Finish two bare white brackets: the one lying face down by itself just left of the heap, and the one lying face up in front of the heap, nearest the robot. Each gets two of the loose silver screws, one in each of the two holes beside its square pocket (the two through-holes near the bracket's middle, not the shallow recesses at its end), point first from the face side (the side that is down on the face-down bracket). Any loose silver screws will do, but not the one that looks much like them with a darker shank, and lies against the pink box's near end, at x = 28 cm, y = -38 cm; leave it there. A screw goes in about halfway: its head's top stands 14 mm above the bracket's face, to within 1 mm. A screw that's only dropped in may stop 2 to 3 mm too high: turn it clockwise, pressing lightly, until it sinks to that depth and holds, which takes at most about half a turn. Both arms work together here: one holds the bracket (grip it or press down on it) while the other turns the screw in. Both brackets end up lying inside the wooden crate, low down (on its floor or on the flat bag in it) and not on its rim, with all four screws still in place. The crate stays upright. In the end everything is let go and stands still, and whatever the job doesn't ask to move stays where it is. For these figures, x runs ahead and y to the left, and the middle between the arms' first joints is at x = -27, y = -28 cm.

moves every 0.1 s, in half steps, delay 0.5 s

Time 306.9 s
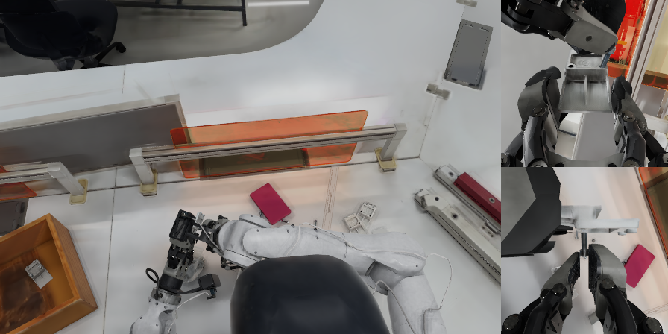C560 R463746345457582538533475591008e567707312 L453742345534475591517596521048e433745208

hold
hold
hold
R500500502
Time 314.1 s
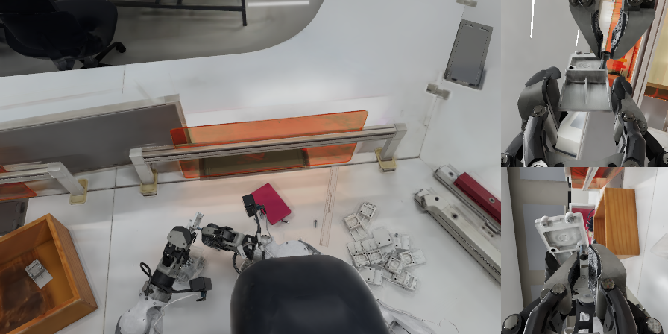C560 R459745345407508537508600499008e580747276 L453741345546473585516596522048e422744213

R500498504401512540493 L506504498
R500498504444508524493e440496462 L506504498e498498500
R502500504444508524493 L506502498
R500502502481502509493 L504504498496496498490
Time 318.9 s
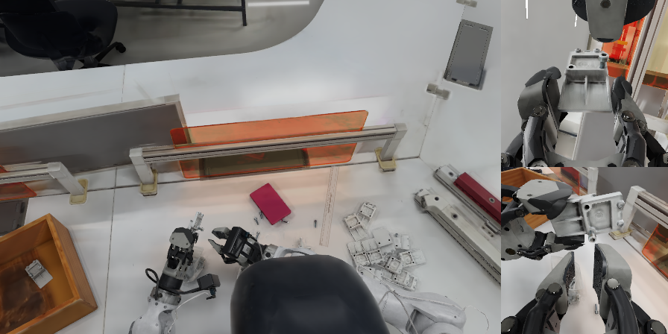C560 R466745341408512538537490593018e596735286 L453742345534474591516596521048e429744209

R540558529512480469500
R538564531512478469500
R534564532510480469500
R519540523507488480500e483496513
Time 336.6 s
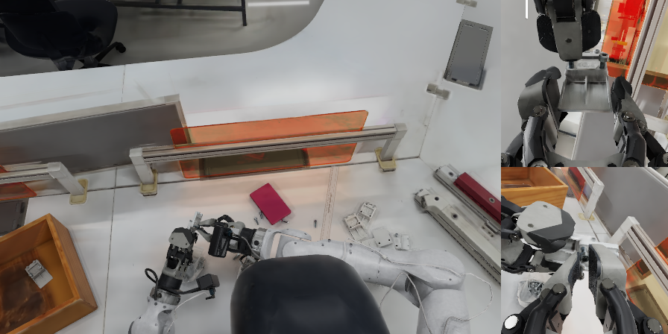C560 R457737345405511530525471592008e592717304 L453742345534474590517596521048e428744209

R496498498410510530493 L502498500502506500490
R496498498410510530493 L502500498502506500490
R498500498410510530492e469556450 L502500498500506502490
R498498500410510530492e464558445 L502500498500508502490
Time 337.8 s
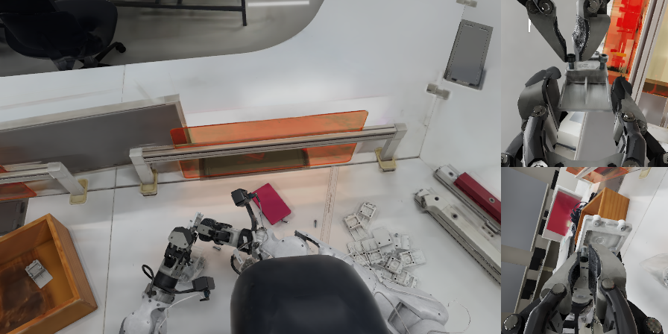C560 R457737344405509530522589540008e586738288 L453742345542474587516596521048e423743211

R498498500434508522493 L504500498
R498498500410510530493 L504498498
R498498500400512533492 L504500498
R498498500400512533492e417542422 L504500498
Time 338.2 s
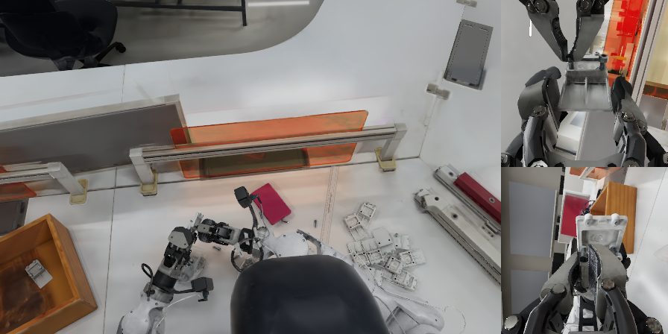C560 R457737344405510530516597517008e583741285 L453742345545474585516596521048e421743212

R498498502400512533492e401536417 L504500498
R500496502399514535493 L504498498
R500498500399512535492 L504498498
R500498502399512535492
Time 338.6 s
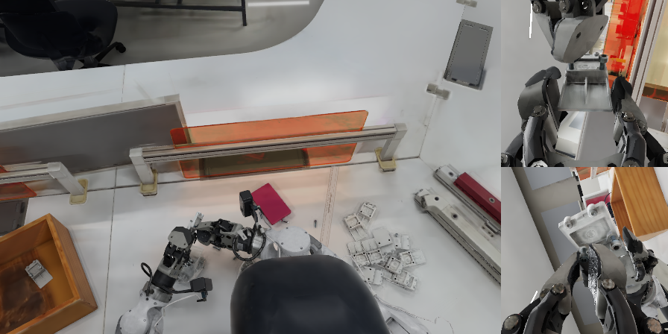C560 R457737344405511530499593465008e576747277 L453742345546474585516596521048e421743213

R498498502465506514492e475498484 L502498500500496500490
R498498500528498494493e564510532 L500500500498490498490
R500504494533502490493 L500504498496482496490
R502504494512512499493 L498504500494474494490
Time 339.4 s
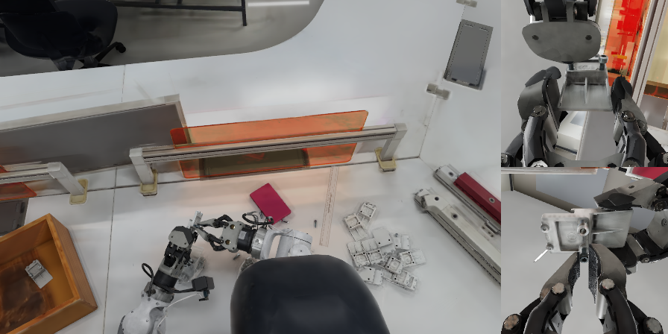C560 R456736345406509532471527408008e553753258 L453741345542474587516596522048e422743212

R496502496 L494502502
R496502496 L494502502
R496502496 L494502502
R496502496 L496502502
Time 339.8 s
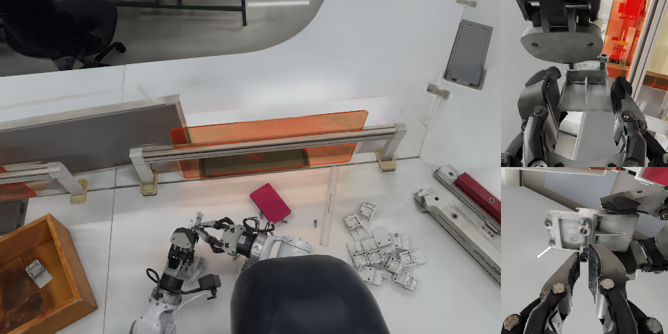C560 R457736345408508538466529411008e557754257 L454742345534474590517596521048e426744209

R498502496 L496502502
R498500496 L496500502
R498500496 L496500502
R498500496
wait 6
R498500498500498500514
R498500498500498500512
R498500498500500500509
hold
R504500502
R504500502
R512498499
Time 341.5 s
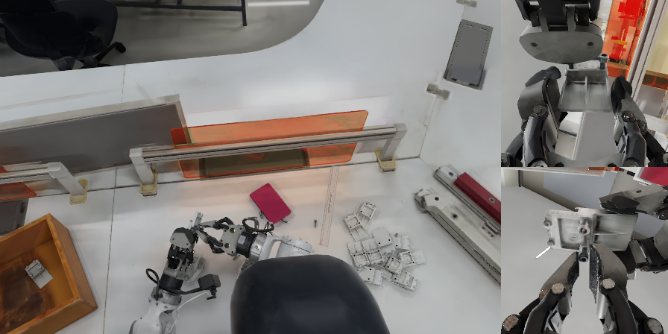C560 R457736344408508537467530410014e557754257 L453742345534474591517596521048e426744209

R518498497
R520502495
R518504497e530502506
R518502497e534502508
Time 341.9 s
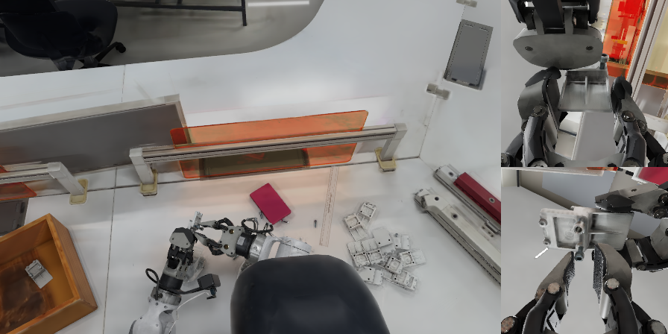C560 R456736344407508537467530410018e557754257 L453742345533474591517596521048e426744209

R516502497
R516498497
R512502499
R508504503
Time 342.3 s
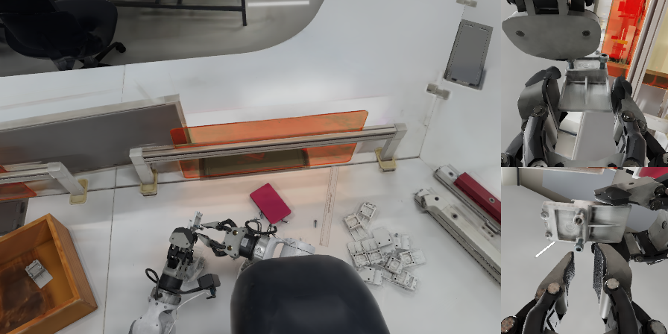C560 R459736342407507537466529410019e558754256 L453742345533474591517596521048e426744209

R506504502e514500507
R504502502e514500507
hold
hold
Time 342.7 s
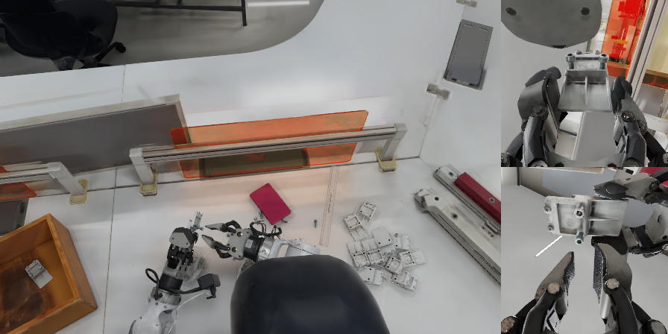C560 R461735341407507537467529410019e563754256 L453742345533474591517596521048e426744209

hold
hold
L470502494499492492490
L441502488497486482490
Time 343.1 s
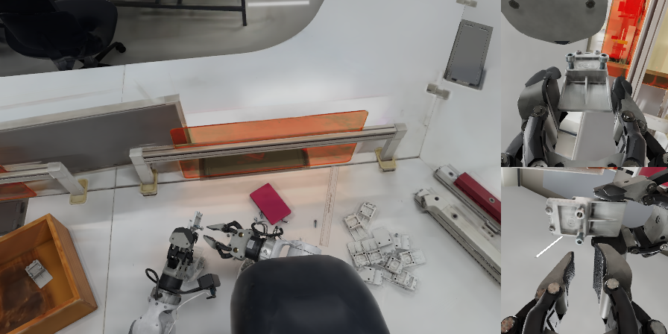C560 R462736341407508537467529410019e564755256 L453742345533474591517596521048e426744209

L435504486495484480490
L433502486495484480490
L429502485495482480490
L433502486495482482490
L435502486497482480490
L429502485497482478490
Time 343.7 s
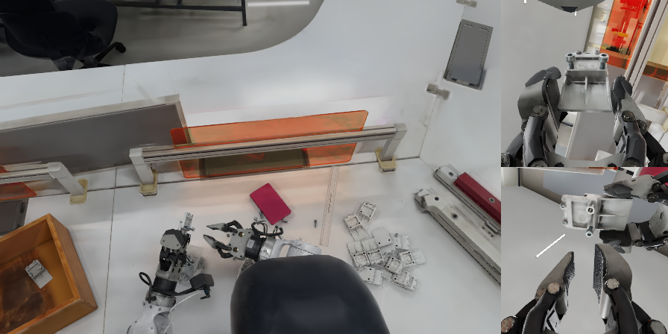C560 R462736342408508537466529411019e564755257 L446742344526473593523595521048e426743207

L433502486495484480490e497492484
L433502484495484480490e497490484
L431502483495482480490
L433504486495482482490
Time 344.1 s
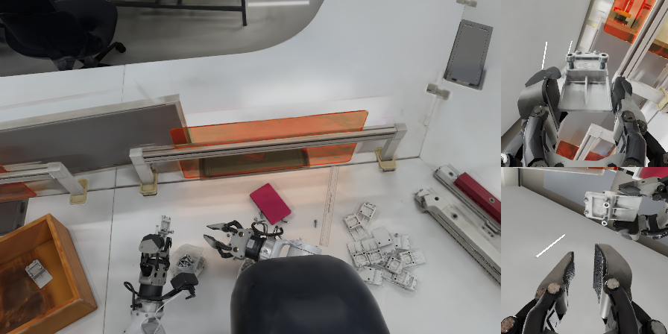C560 R462736342408508537466529411019e564755257 L432742341511473596534592522048e428742202

L433502486497484480490
L429502483497484478490
L433502484495484482490
L435502486495482482490
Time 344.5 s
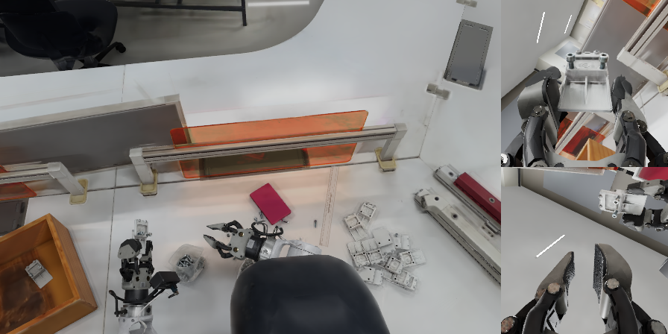C560 R462736342408508537466530411019e564755257 L418742338495475597545586524048e429740200

L431502485497482478490
L435502486497484480490
L433502486497482480490
L431502483497482478490
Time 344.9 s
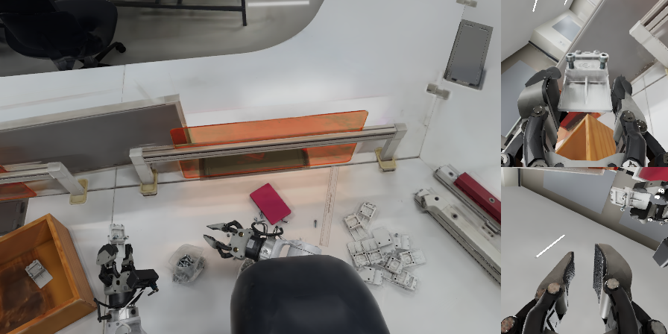C560 R462736342408508537466530411019e564755257 L403743336481479596554579528048e430740198

L439502486497484482490e496500502
L437502488497484482490e494502506
L433502488497482478490
L441500488497484482490
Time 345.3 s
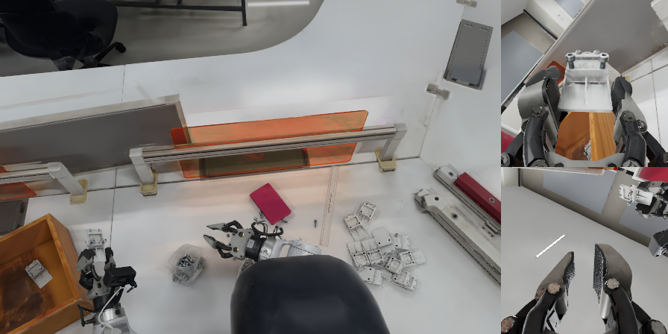C560 R462736342408508537466530411019e564755257 L390744333467486593562571533048e431740197

L441502488497484482490
L433506486497482478490
L443504488497484482490
L443508488497484480490
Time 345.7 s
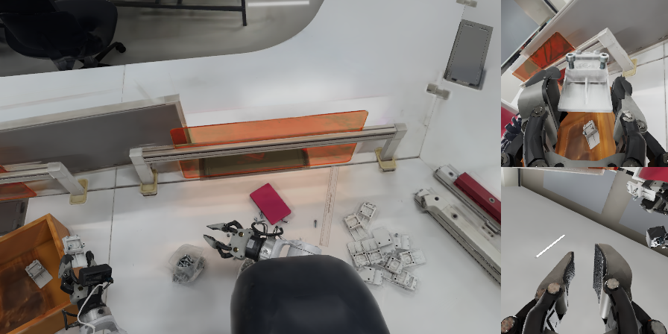C560 R462736342408508537466530411019e564755257 L376746330454494589568562539048e431741198

L435512488498482476490
L445506488497484482490
L445508490497484482490
L437514488496480476490
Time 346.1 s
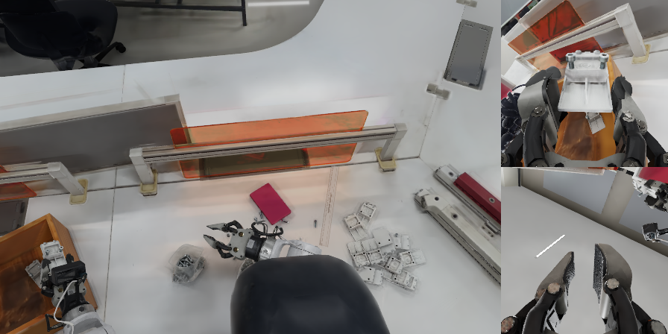C560 R462736342408508537466530411019e564755257 L364747327444504583571553546048e431742201

L451508491497484482490
L452508493499484482490
L441522488496480476490
L452512491497486484490
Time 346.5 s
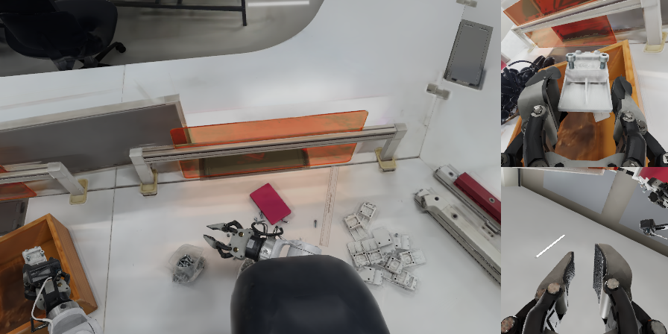C560 R462736342408508537466530411019e564755257 L352749324436515575573543553048e430744206

L454514493499486482490
L445528488496480474490
L458516491497484484490
L460516493499484482490
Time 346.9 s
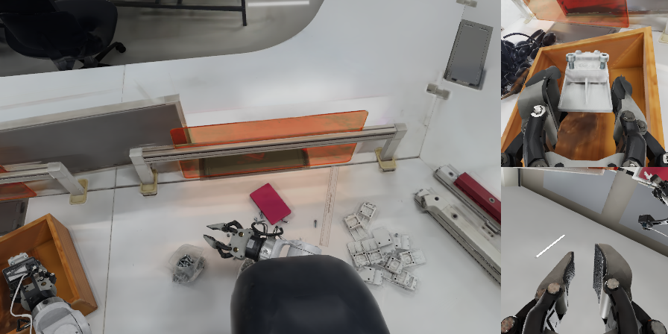C560 R462736342408508537466530411019e564755257 L341753322430528566571533561048e427745213

L451534491496480474490
L443538490496476470490
L447542490496476470490
L452548491496476470490
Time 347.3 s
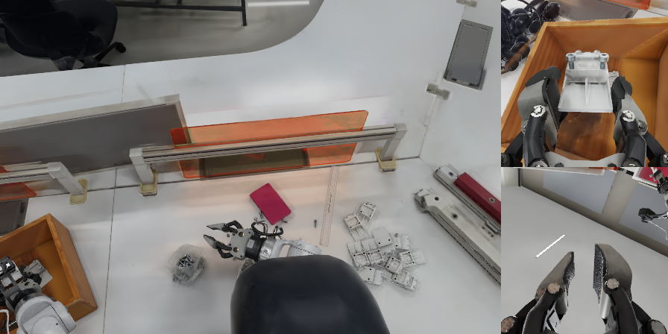C560 R462736342408508537466530411019e564755257 L331757320428540557568525569048e423745221

L456550493496474470490
L462556494496474468490
L466560496496476468490
L474566496494476470490
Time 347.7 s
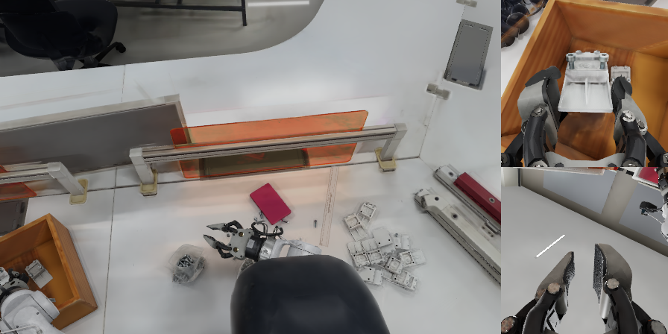C560 R462736342408508537466530411019e564755257 L321765317429555545561515578048e417744230

L480570497494476470490
L492544501497486480490
L494544502499494488490
L494560500499494490490
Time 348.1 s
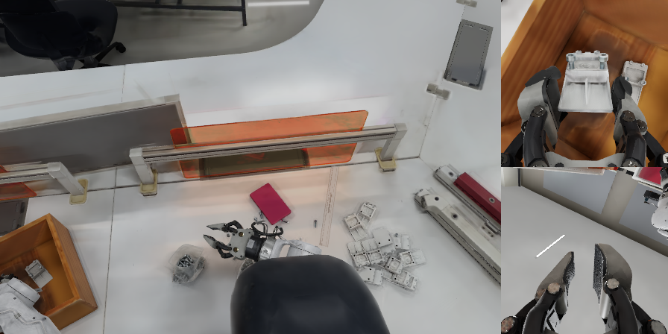C560 R462736342408508537466530411019e564755257 L313776315436571530548506587048e411740242

L498568498499494490490
L506556500498496494490
L510546499
L512538499
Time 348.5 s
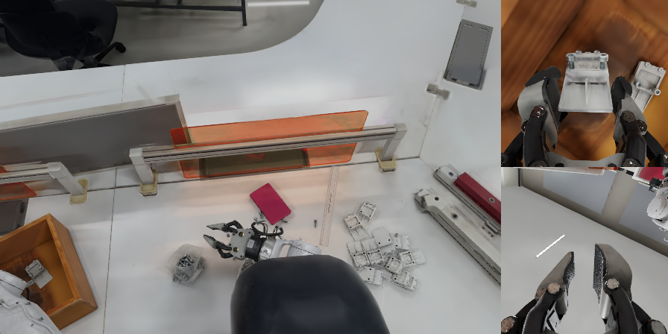C560 R462736342408508537466530411019e564755257 L309787314446581520537501593048e405734252

L516534497
L524536494
L531538492498502494490
L531540490
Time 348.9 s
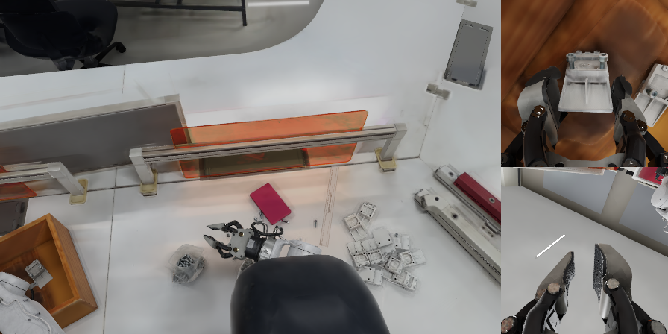C560 R462736342408508537466530411019e564755257 L308798314448584518533500594048e404731256

L525534490
L521528491
L518524493
L518522493
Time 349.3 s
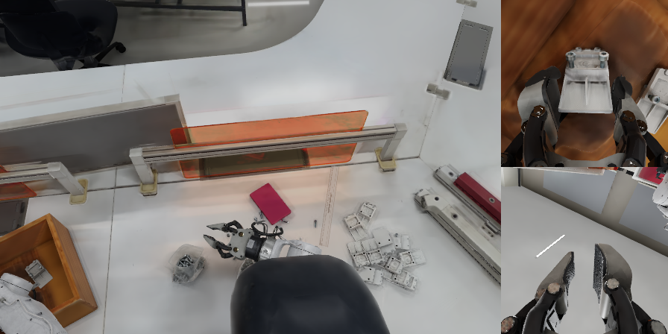C560 R462736342408508537466530411019e564755257 L308800314447583519533500594049e404731256

L516518495
L512514495
L508512497
L508510497
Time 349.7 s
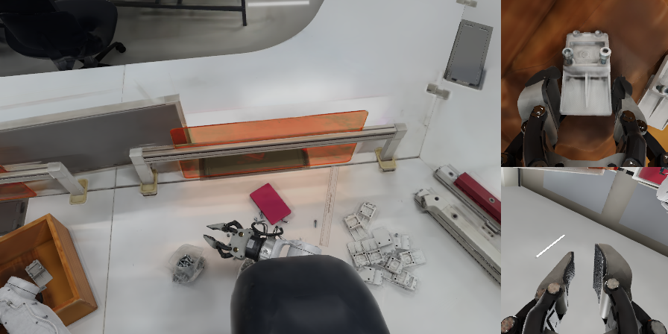C560 R462736342408508537466530411019e564755257 L311804313448583519534500594049e406733255

L508510497
L508510497
L508510497
L506508498
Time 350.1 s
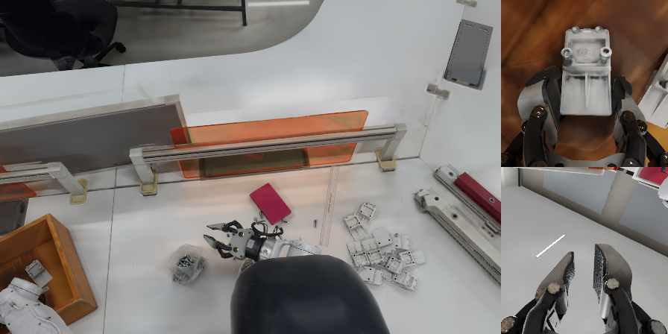C560 R462736342408508537466530411019e565755257 L312806313448583519534500594048e407734255

L504506498
L504504498
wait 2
L502502500500500500517
L500502500500500500517
L500502500500500500514
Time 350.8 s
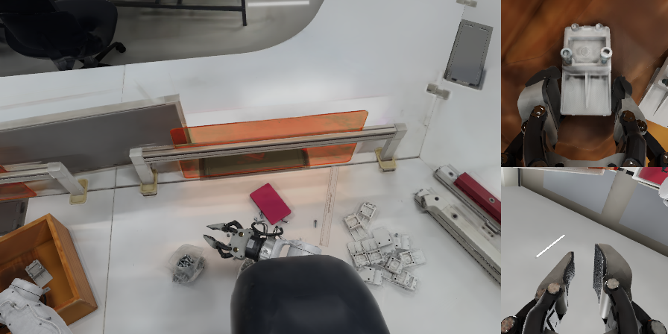C560 R462736342408508537466530411019e565755257 L313807312449584518534500594048e407734255

hold
hold
hold
hold
L498462500
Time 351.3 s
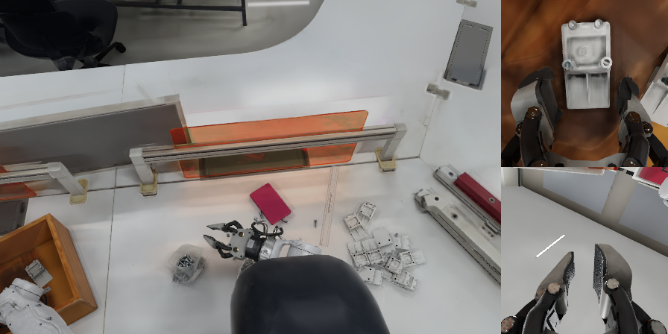C560 R462736342408508537466530411019e565755257 L313807313449584519534500594062e407734254

L496424500
L484394505502500506500
L480388507501500508500
L482388505502500506500
L482388505502500506500
L480388505501500508500
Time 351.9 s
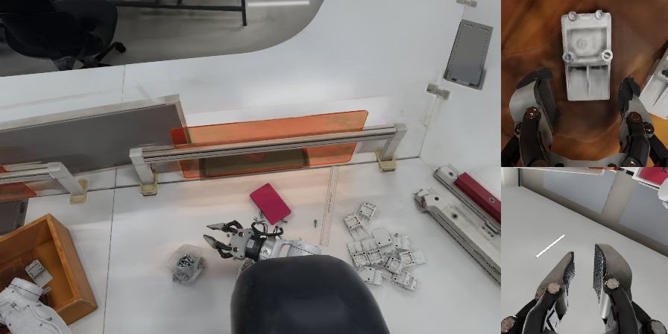C560 R462736342408508537466530411019e565755257 L315805312452586518534500594063e408735254

L482390507501500508500
L486424507504500506500
L487460507504500506500
L492486503
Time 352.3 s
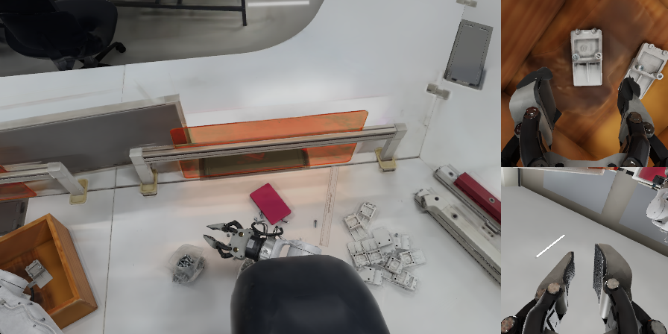C560 R462736342408508537466530411019e565755257 L315786312452586517534500594063e406735251

L492486503
L492486503
L492486503
L492488503
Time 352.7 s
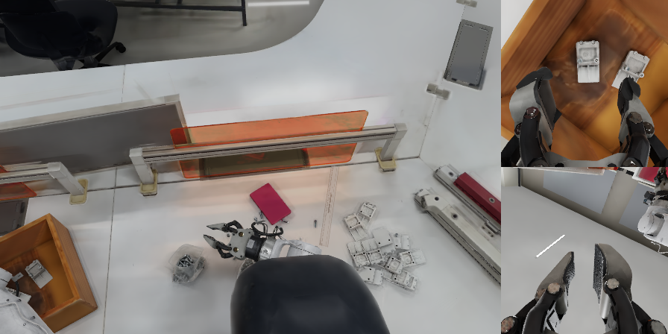C560 R462736342408508537466530411019e565755257 L313771312450585517534500594063e403733251

L494490502
L496494500
hold
hold
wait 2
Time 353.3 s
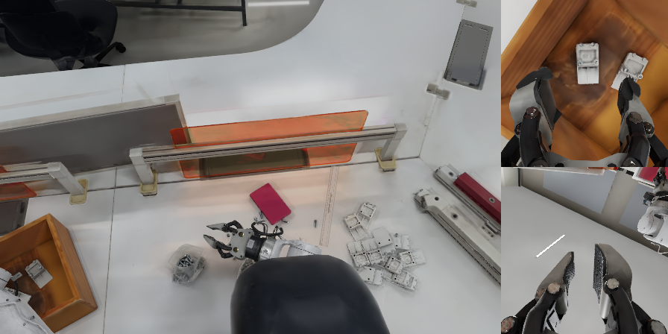C560 R462736342408508537466530411019e565755257 L313770313450584518534500594063e403732251

hold
hold
hold
hold
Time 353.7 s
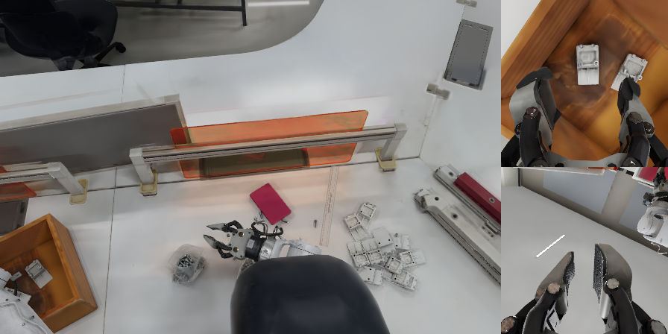C560 R462736342408508537466530411019e565755257 L312770313449584518534500594063e403732251

hold
hold
hold
hold
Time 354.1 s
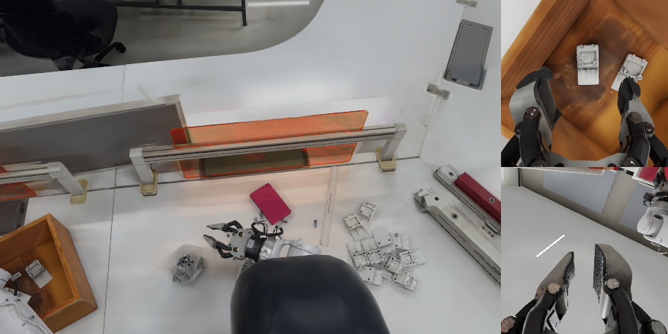C560 R462736342408508537466530411019e565755257 L312770313449584518534500594063e403732251

hold
hold
hold
hold
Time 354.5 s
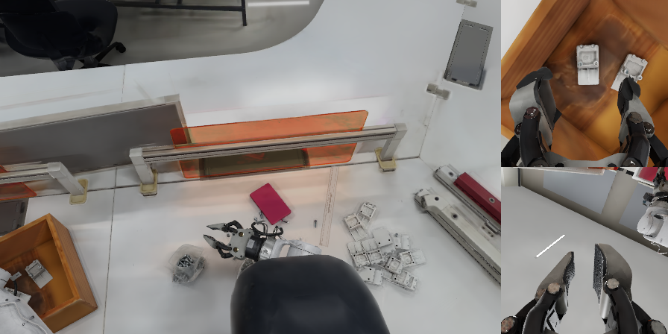C560 R462736342408508537466530411019e565755257 L312770313449584518534500594063e403732251

done
